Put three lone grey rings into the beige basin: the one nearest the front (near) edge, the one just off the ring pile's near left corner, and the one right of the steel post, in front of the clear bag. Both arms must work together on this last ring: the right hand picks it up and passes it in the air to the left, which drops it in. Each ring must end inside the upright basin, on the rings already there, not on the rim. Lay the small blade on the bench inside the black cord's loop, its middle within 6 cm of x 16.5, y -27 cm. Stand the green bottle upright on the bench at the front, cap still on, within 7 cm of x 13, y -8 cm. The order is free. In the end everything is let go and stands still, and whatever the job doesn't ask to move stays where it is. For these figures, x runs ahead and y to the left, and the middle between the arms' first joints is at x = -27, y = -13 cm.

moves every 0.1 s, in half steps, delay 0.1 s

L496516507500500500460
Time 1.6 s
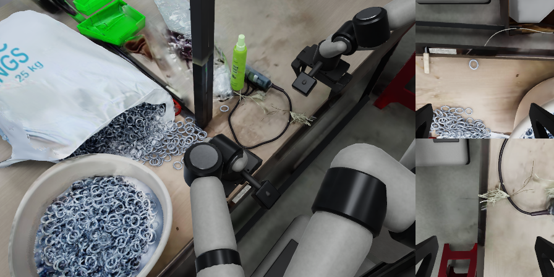C558 R568702411499600502424498565089e644615418 L510703341500600499434500425089e514639258

L490530515500498500460
L485572530500498500464
L482604540501500498484e504582549
L489626544e511584555
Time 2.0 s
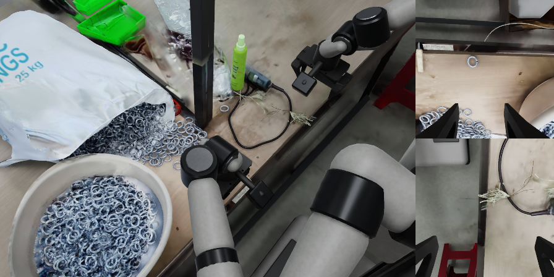C558 R568702411499600502424498565089e644615418 L508713345499600499434498425040e515648262

L484620546
L481602542506498501500
L502598528
L502568514
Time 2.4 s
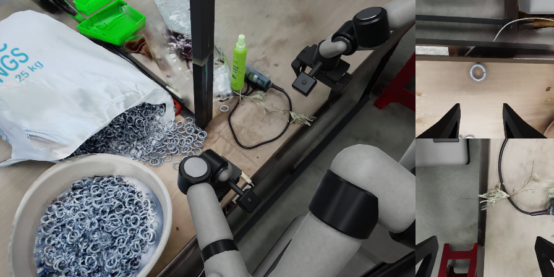C558 R568702411499600502424498565089e644615418 L505737351499600499434499425039e519665272

L497540510
L496516507
L494504504
Le494492499
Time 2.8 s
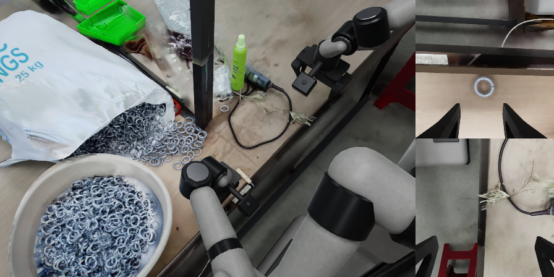C558 R568702411499600502424498565089e644615418 L506744353500600500434500425039e522671275

L496500500
L495500497
L490498497
L490498497
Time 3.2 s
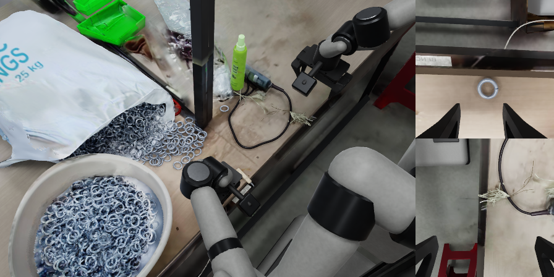C558 R568702411499600502424498565089e644615418 L507745353501600500434501425039e522671275

L491498500
L491498500
L494500499
L496500498
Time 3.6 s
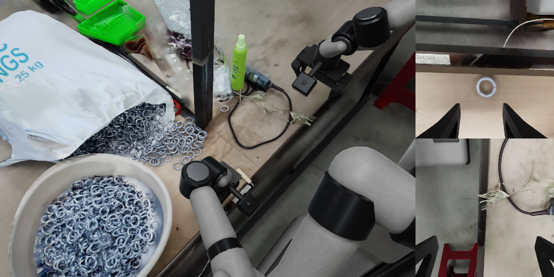C558 R568702411499600502424498565089e644615418 L506744353501600500434501425039e522670275

L495500497
L496500498
L496500498
L496500498
L496510498
L495520497
L496534496
L503542499
L504536500
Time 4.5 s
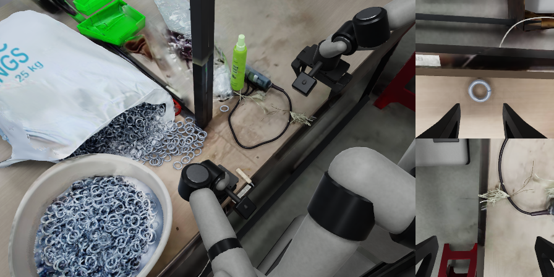C558 R568702411499600502424498565089e644615418 L504749352499600500434499425039e522672276

L506524501
L502508505
hold
hold
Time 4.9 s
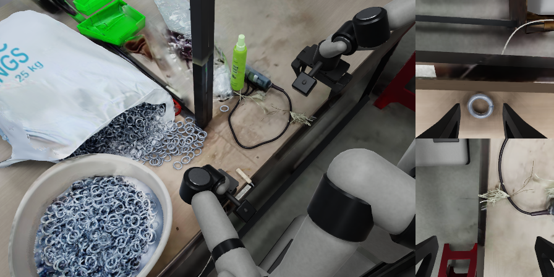C558 R568702411499600502424498565089e644615418 L505753352500600500434500425039e524674278

hold
L499504502
L501508503
L501508503
L502508501
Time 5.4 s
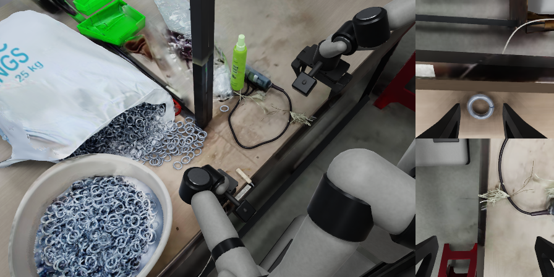C558 R568702411499600502424498565089e644615418 L505754353500600500434500425039e524675278

L502506501500500500496
L502506501
L502504501500500500489
L501506498500498500489
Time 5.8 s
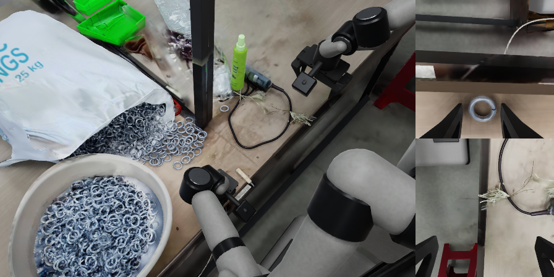C558 R568702411499600502424498565089e644615418 L505754353500600500434500425033e525675279

L500506496498498499489
L500506496498500499489
L501506494498500499489
L500506496497498501489
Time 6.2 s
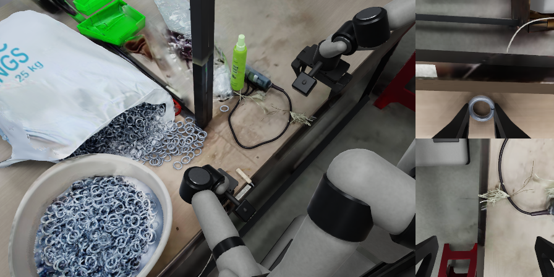C558 R568702411499600502424498565089e644615418 L505754353500600501434501425022e525675279

L500494496497498501494
L500482496498498499494
L499462497500500500494
L498448499501500503505
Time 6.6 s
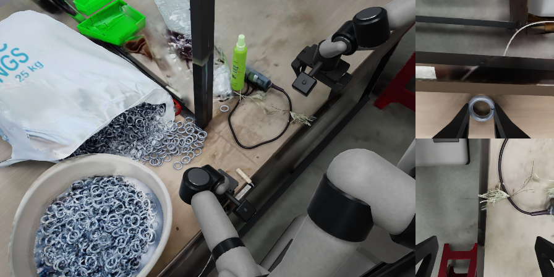C558 R568702411499600502424498565089e644615418 L505753352501600500435500424022e524675278

L495454502
L496470498
L502486496
L503492499
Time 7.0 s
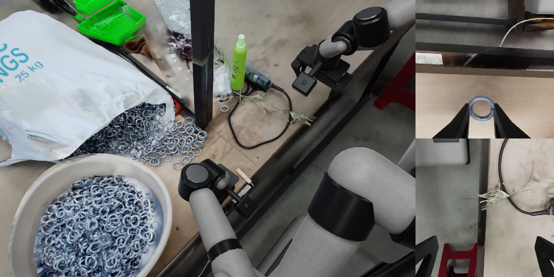C558 R568702411499600502424498565089e644615418 L505746352500600500435500424022e522671275

L500496500
L500496500
L500496500
L502496501
L502496501
L502496501
L502496501
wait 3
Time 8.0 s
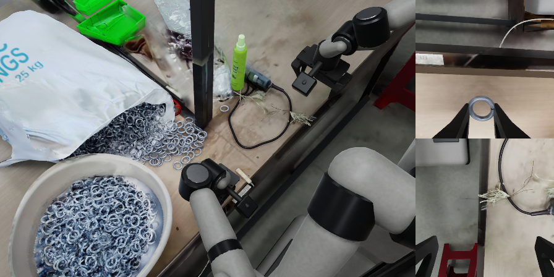C558 R568702411499600502424498565089e644615418 L505746352500600500435500424022e522671275

hold
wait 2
R492504494500492500460 L497484501502496501500
R485510486500484500460 L496468500503494504500
R467522468498466499460 L492432498506486510500
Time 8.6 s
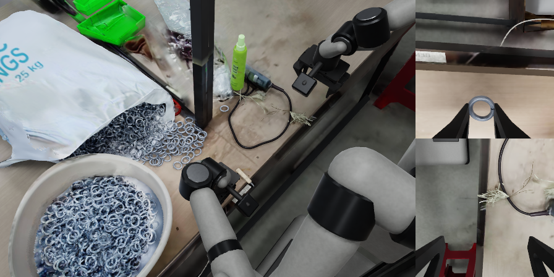C558 R567703411499600502423498563066e643616418 L505743353499600501436500423022e521669273

R450530457500452500475 L489404495508478515500
R438534449500442500490e435512510 L472386488509472518500
R434534445500438500500e428512509 L462388479507468517500
R428530448502436501500 L432414466507462513500e478400451
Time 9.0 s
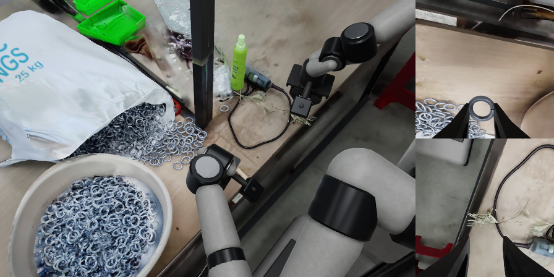C558 R559710402500600500406499534030e635619420 L501722353488599507450500414022e519659265

R427530445502434501500 L407436462508458511500e479400462
R436540441499436497500 L377466454506456505500
R438542440499436497500 L370482460508460502500
R435552438499436497500 L370502460505460498500
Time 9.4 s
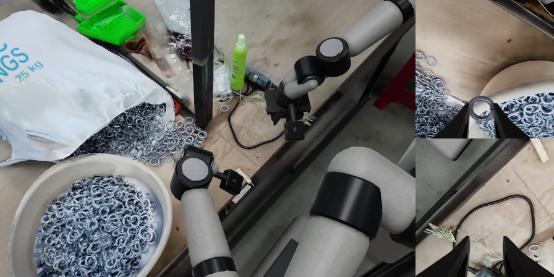C558 R545716392499600501401499489030e620625420 L483711346482598508476504403022e515644258

R432562435499436497500 L377504463508462497500
R436580436498442499500 L389520476510464498500
R437590437498448499500 L403540480510468498500
R449584450497464501500 L436564490508476497500
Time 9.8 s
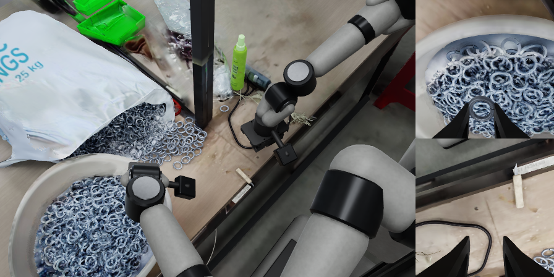C558 R533731381501600501414501448030e604636417 L459714338481598506504507400022e514646261

R457572456497474501500 L460572496507484499500
R472546470499484502500 L485558504505492498500
R482530482499490502500 L496542503
R490512488499494502500 L499522502
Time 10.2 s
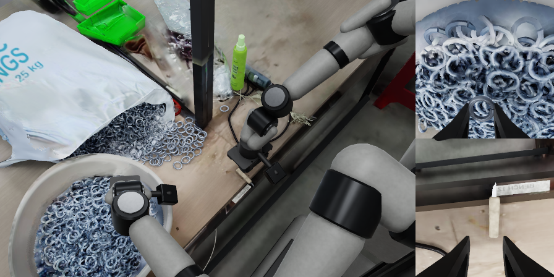C558 R526744375501600501424501435030e594646410 L451725337481598508515510402022e515654266

R495506497 L500512500
L500506500
L500506500
L500506500
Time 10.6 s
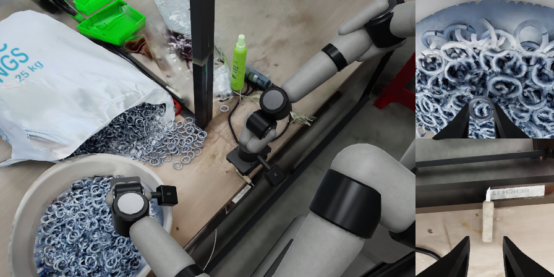C558 R525744374500600500425500434030e593646410 L451726337481598508515511402022e515655266

hold
hold
hold
hold
R498510499 L500500500500498500521
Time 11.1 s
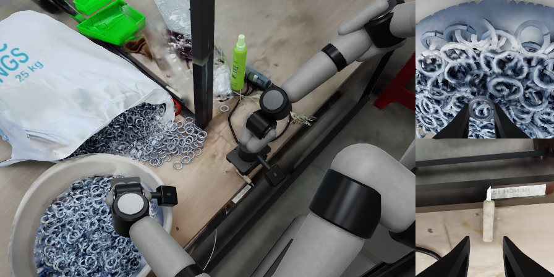C558 R525745374500600500425501434030e593647410 L451726337481598508514511402022e515655267

R499520497 L498500499500498500521
R502534496498502499500 L501500498500500500514
R501540494
R502534496
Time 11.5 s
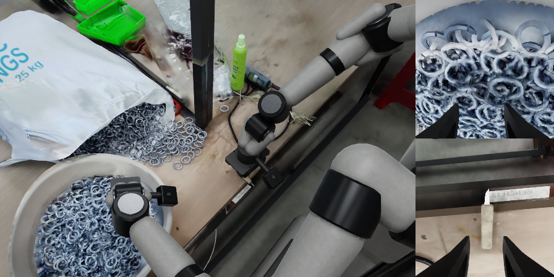C558 R525749374500600500424500434030e593649408 L451727337481598508514511402042e515656267

R501522494
R498508495
hold
hold
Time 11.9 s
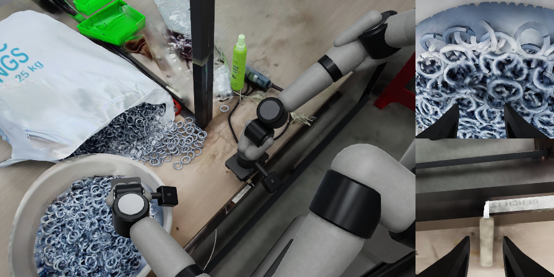C558 R525753374500600500424500435030e592652407 L451727337481598508514511402042e515656267

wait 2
R499502502
R499504502
R499506502
R500506500
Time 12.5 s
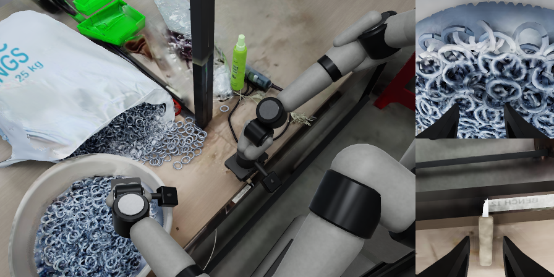C558 R525754374500600500424500434030e592652406 L451727337481598508514511402042e515656266

R500506500500502500494
R500506500500502500494
R502506501500502500489
R502506501502500501489
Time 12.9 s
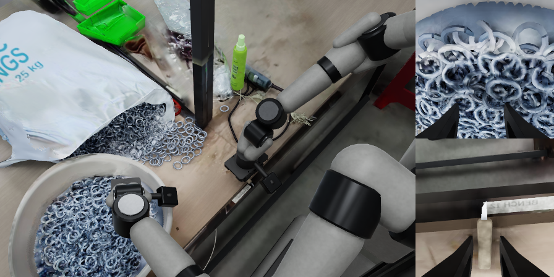C558 R525754373500600499424500435023e591653406 L451727337481598508514511402042e515656266

R503506504503500499489
R504506504501502498492
R504504504501502498494
R506504505501502498494
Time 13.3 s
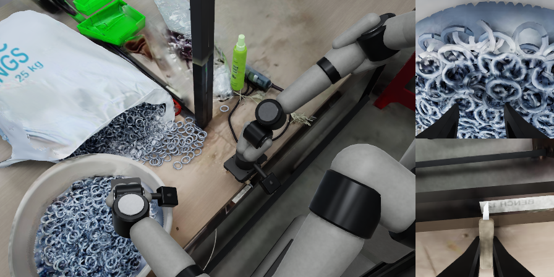C558 R524754373499600500425499434011e591653406 L451727337481598508514511402042e515656266

R507494504501502498495
R507482504501502498495
R505464507501502498504
R502448505
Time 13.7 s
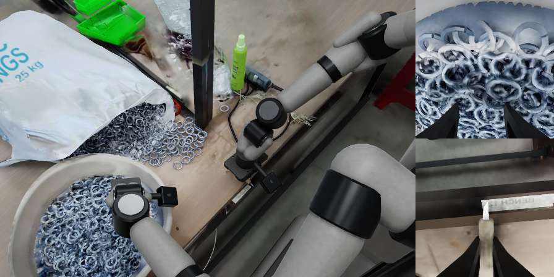C558 R524752373500600500424499435011e592652407 L451727337481598508514511402042e515656266

R502456505
R504472506
R505490507
R504496504
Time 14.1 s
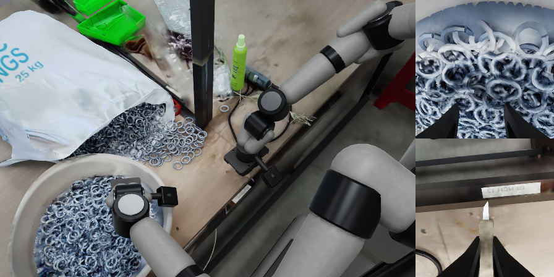C558 R524745374499600500424499434011e593647409 L451727337481598508514511402042e515656266

R505498503
R505500503
R505500503
R505500503
R505500503
R504498502
R504498502
R504498502
hold
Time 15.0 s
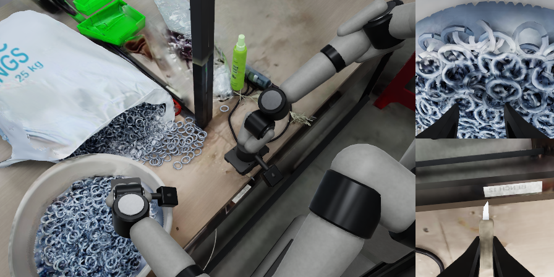C558 R524745374500600500424500435011e593647409 L451727337481598508514511402042e515655266

R504498509501508498500 L502482505
R504498518501516498500 L504464509
R512496539501534498500 L521430535
R514494556500550500500 L529408555
R519494570500560500500 L547422593
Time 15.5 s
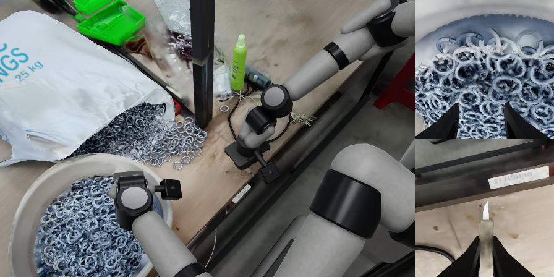C558 R525744379500600500414500448011e596647411 L454720340482598507515510402042e515654266

R522498572499562497500 L560454613
R521496571499564497500 L580488632
R521494571499564497500 L581500632
R521496569499562497500 L567520625500500496500e494526589
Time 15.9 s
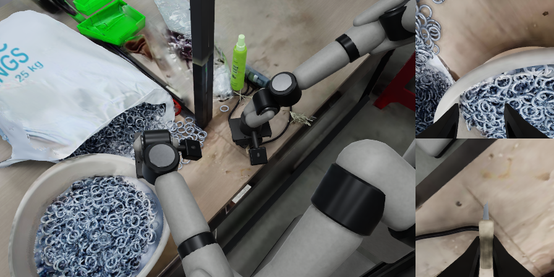C558 R527742394500600501400500490011e603647414 L466713361482598506516509402042e514658275

R521496569498564499500 L561540620500500491500e494516597
R521496566498562499500 L538582581496500487500
R519496565500562500500 L523606556496500482500
R515512555500552500500 L517612529493502483500
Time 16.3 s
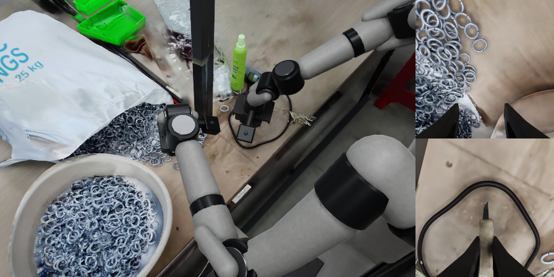C558 R531741408500600501406500535011e608648416 L477726380490599504517506402042e514663292

R513526545498544499500 L516598521495504484500
R513552527496530498500 L512562517496504489500e505500552
R511568519498520499500 L506536514499502493500e501492538
R505558498498508499500 L496502516
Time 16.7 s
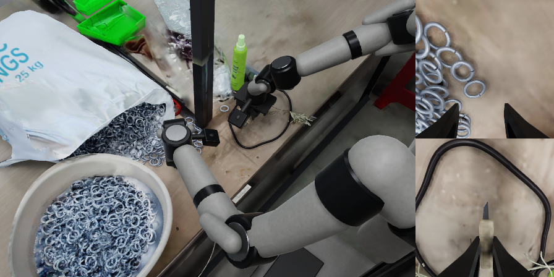C558 R533747418500600501419500559011e609652415 L480745381500600499517499401042e517667303

R500540491 L499494515
R493518496 L499492511
R495508502 L498494508
R497504501 L498492508
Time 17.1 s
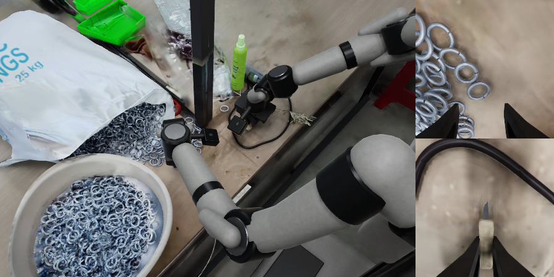C558 R533754417501600500420501561011e607657413 L479746382501600499516499401042e517666304

L498492508
L498492508
L499494506
L499494506
L498492508
L499494506
L499494506
L499494506
L499494506
L499494506
L499494506
L499494506
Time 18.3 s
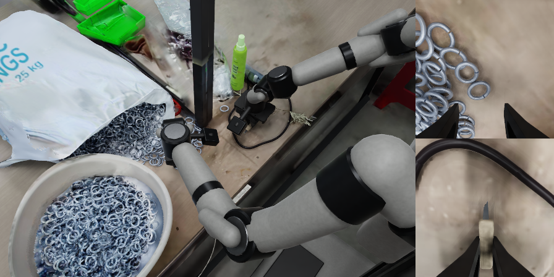C558 R533754417501600500420500561011e607657412 L479746382501600499516499401042e516666304

L500496504
hold
hold
hold
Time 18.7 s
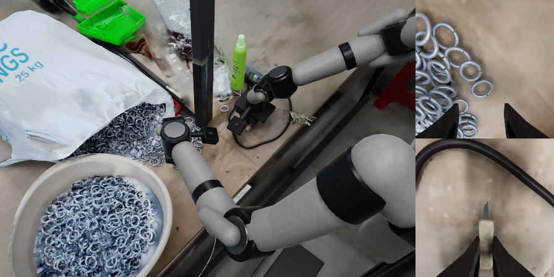C558 R533754417501600500420500561011e607657412 L479745383500600500516500401042e516666305

R500500500500500500526 L498510499
R500498500500500500526 L496520498
R502498501500500500518 L496536498
L496542498
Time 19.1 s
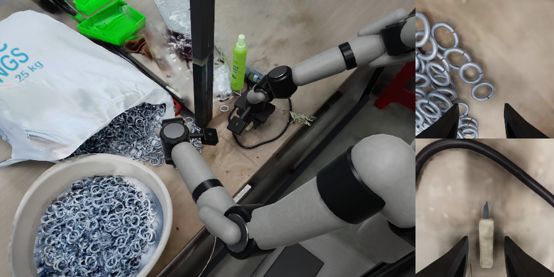C558 R533754417501600500420500561034e607657412 L479747383501600500516500401042e517666306

L500534500
L502522501
L502510501
L501506498
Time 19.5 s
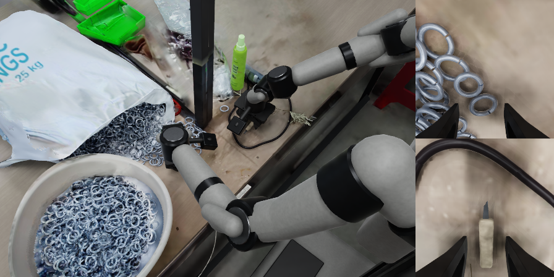C558 R533754417501600500420500561035e607657412 L479753383501600500516500401042e518667309

L499504497
L499504497
L499504497
L499504497
L499504497
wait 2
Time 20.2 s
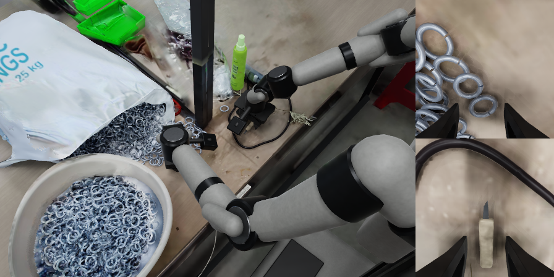C558 R533754417501600500420500561035e608657412 L479753383500600500516500401042e518667310

hold
R500494500496508504500 L497506496
R497486501491514509500 L495510497
R498468504483530521500 L496512496
R500458504475540528500 L499506502
R500500500500500500500 L500500500
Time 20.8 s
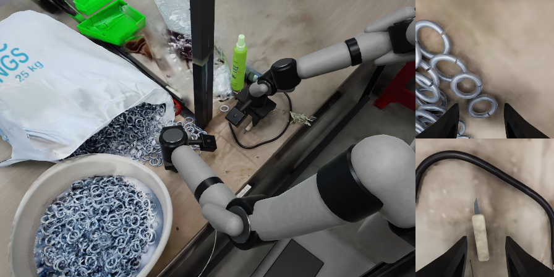C558 R531749417488599492430498571035e612658414 L478754383500600500515500401042e518667310

R500500500500500500500 L500500500
R481486479491504509500
R485478499496506509500
R504500509
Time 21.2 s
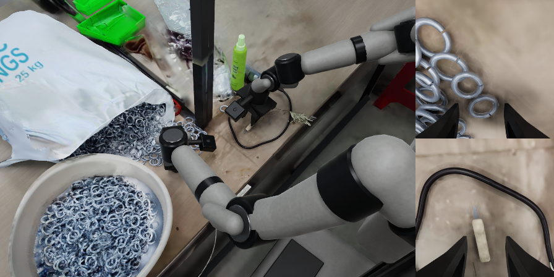C558 R529746416484598489432497574035e615658414 L478754383500600501516501401042e518667311

R504504502
hold
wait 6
L501498498500500500495
L501498498500500500495
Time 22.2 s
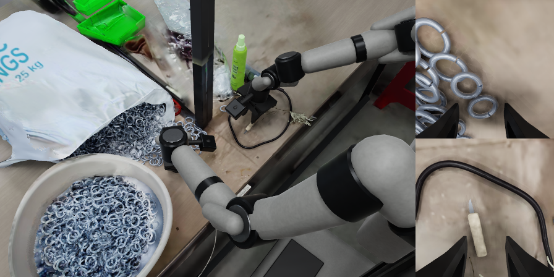C558 R530746418484598490433497574035e615658414 L478754383500600500516500401041e518667311

hold
hold
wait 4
R504482506488528514500 L500502500
R508464511477554529500 L501504498
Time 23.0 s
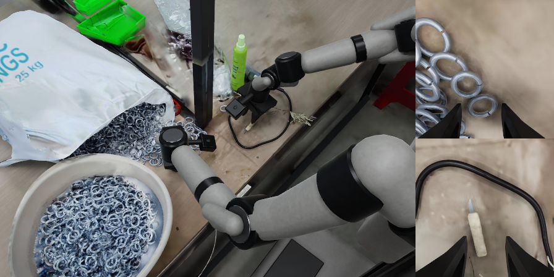C558 R530746418483598489436497577035e617659414 L478754383500600500516500401037e518667310

R504466518481564529500 L501504498
R498484513488562523500 L500506500
R478490500491560522500 L500508500
R467488495493562523500 L500506500
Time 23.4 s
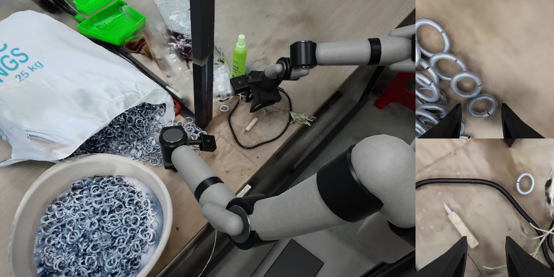C558 R530740424460592494476496597035e626668410 L478754382500600500516500401037e518667310

R466486501494564521500 L501506503500500500494
R465488498494562521500 L500506504502502501494
R458492504495554520500 L501506503500502500489
R452492507496548518500 L501506498500500500489
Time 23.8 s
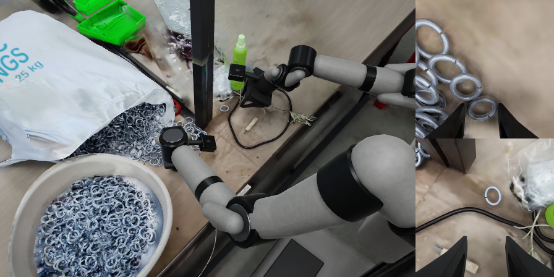C558 R524738427450585514520496598035e623684396 L478755383500600500516500401029e518667311

R443506521496536512500 L501506498500500500489
R440526530497524505500 L503504499500500500489
R458530521499512502500 L503494499500500500494
R475514519503504504500 L503484499500500500494
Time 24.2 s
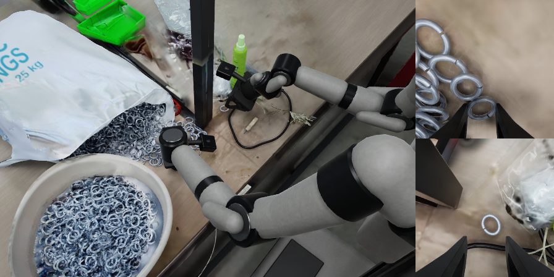C558 R515743430450583522541501591035e612690385 L478754383500600500516500401026e518667311

R487502509 L499464497500500500494
R493498505e493504487 L499452497500500500505
R494494504e494506486 L497462496
R496496498 L496476496
